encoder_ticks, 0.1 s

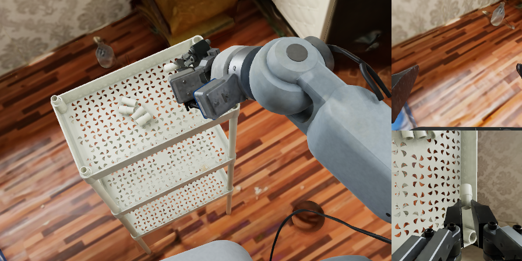R joints -50 -69 48 108 85 -3 -46, 447 -86 857, 62 35 -71, 72 13 69, 12. L joints 40 -46 -31 -70 -14 36 48, 658 450 382, 74 -32 -59, -37 -93 3, 101. Camera -2 -5 1658, 37 -8 -92, -32 -95 -5
1477,1259,2595,3273,3018,2014,1527,12,2498,1527,1690,1251,1884,2463,2589,101

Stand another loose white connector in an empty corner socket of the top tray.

1477,1270,2599,3275,2924,2072,1540,0,2498,1527,1690,1251,1884,2463,2589,101
